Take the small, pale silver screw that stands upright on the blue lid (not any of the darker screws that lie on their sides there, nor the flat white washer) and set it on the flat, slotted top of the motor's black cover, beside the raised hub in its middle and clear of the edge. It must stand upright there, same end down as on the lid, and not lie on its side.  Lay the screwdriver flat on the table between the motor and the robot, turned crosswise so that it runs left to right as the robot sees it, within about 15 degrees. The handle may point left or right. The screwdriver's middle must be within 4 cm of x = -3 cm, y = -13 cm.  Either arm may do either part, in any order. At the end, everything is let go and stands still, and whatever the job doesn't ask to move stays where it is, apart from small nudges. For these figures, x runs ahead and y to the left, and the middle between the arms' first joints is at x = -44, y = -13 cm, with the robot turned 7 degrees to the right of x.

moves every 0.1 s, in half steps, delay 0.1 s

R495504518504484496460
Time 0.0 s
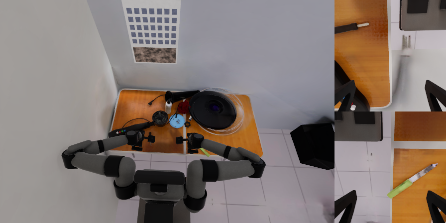C559 R543784350498600497504503600089e598697297 L457783355501600497495497400089e398696307

R492508534506470494460
R484510553508462492460
R483510565508462492464
R479512567506464494480e474504547
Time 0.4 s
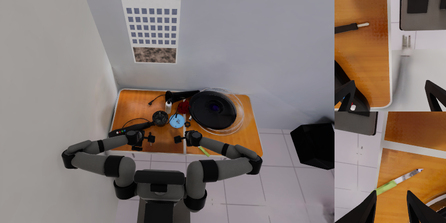C559 R541785359503600501484499599031e595698302 L457783355501600497495497400089e398696307

R479512567506466494495e474506545
R484506547506478494500
R484508545506478494500
R483510561506470494500
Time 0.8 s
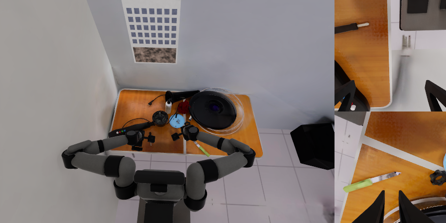C559 R537788370506600505463497593017e591700310 L457783355501600497495497400089e398696307

R488506551506478496500
R484506549506478496500
R481512557506470494500
R486506551506478496500
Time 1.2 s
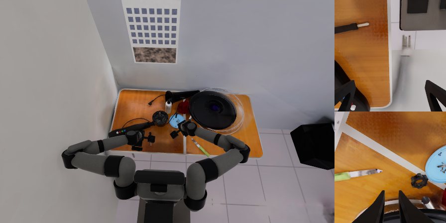C559 R535790379508599509448496586017e588702315 L457783355501600497495497400089e398696307

R482508547504478496500
R483514559506470494500
R486510549506478496500
R480516541504478498500
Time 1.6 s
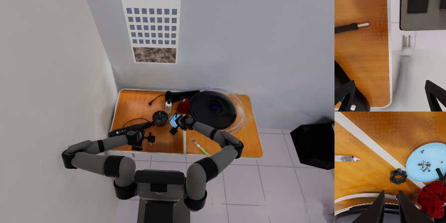C559 R532791392511598516432496573017e582706322 L457783355501600497495497400089e398696307

R479524555506470496500
R484518547506478498500
R480524541506478498500
R478534553506470496500
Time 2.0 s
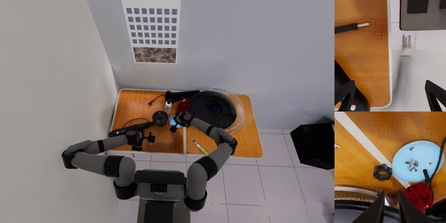C559 R530795402512597521420497560017e577709327 L457783355501600497495497400089e398696307

R482530539504478498500
R477534531504478500500
R480542535506472498500
R487540529504478498500
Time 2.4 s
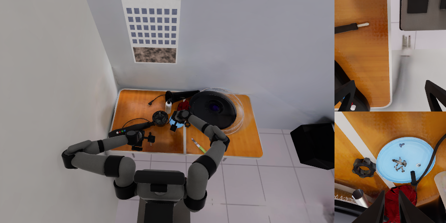C559 R527801411511596527410498544017e570714331 L457783355501600497495497400089e398696307

R485536515502478500500
R487530515504480500500
R490530510504482500500
R490526506502484500500
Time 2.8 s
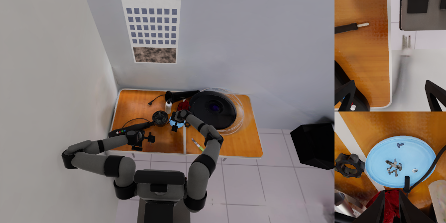C559 R525807415509595531405500530017e564717334 L457783355501600497495497400089e398696307

R494518504502490500500
R494514504502494502500
R496514502502494502500
R498516500
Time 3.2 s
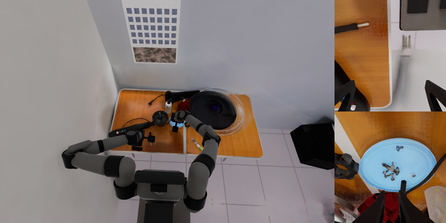C559 R525811416508594533403501523017e561719335 L457783355501600497495497400089e398696307

R496514498500496500500
R496514498500494500500
R496514500
R498514498500496502500
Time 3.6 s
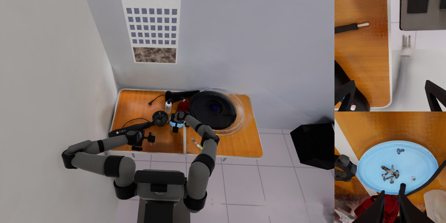C559 R524813417508594534402502520017e560720336 L457783355501600497495497400089e398696307

R498508498
R498504498
R498504498
hold
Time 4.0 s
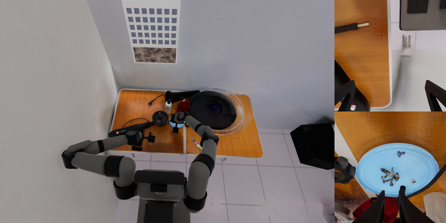C559 R524814416508594534402501519017e559721336 L457783355501600497495497400089e398696307

hold
hold
hold
hold
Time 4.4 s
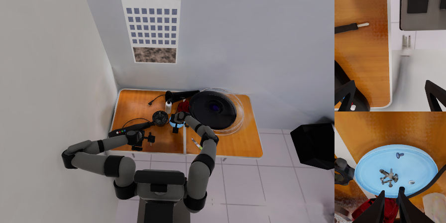C559 R524814416507594534402501519017e559721336 L457783355501600497495497400089e398696307

hold
R502504500
R500506498
R502510496
R500510498
R500510498
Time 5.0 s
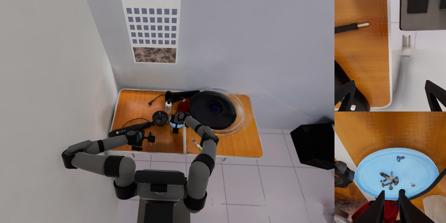C559 R524815416507594533402501518017e559722336 L457783355501600497495497400089e398696307

R498510498
R498510498
R498510500
R500510500
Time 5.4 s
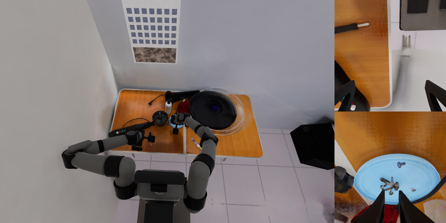C559 R524817415507594533402501518017e559723335 L457783355501600497495497400089e398696307

R498510500
R498510502
R498508502
R498508502
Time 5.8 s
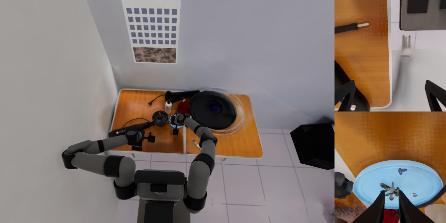C559 R524819415507594533402501518017e558724336 L457783355501600497495497400089e398696307

R498508504
R498508504
R498508502
R498502504
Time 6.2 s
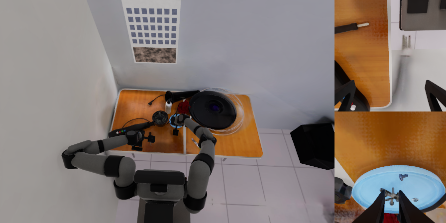C559 R524821415507594533402501518017e557725336 L457783355501600497495497400089e398696307

hold
R498498504
R498498504
hold
hold
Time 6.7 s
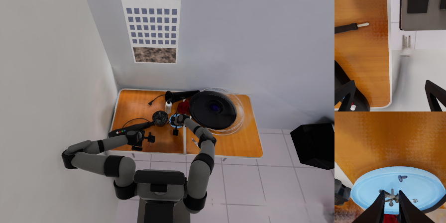C559 R524821415507594533402501518017e557725336 L457783355501600497495497400089e398696307

hold
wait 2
R500500500500500500495
R500500500500500500495
R500500500500500500495
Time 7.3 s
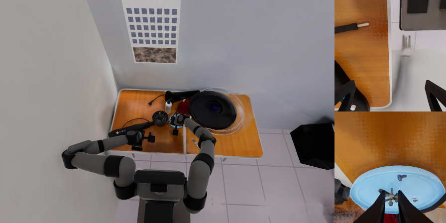C559 R524821415507594533402501519014e557725336 L457783355501600497495497400089e398696307

R500500500500500500495
R500500500500500500495
R500500500500500500495
R500500500500500500495
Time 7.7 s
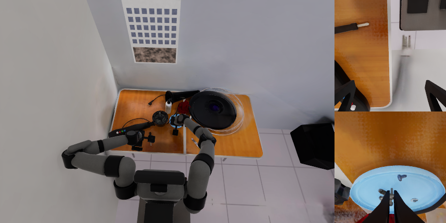C559 R524821415507594533402501519005e557725336 L457783355501600497495497400089e398696307

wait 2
R500500500500500500508
R500476498
R500454498
R500422498500492498500
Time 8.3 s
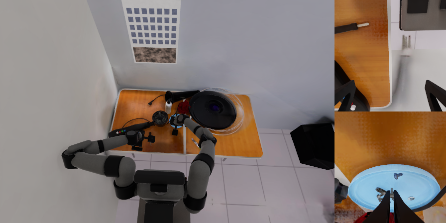C559 R522819415505594534402499518005e558723335 L457783355501600497495497400089e398696307

R508406498500484498500
R498400492500478496500
R486400491500478496500
R453420484498478498500
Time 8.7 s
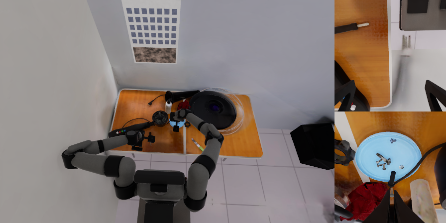C559 R521801415502594535400499507005e564713335 L457783355501600497495497400089e398696307

R431438481498478498500
R421470478498480498500
R417492476498482498500
R429502477496484496500
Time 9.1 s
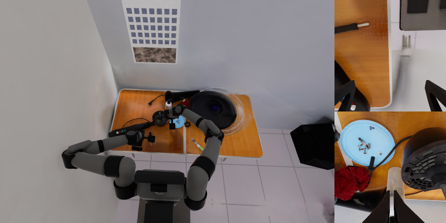C559 R508790413497593536400499494005e562707336 L457783355501600497495497400089e398696307

R441510481496484496500
R455514486498486498500
R467516490500488498500
R473518487498490498500
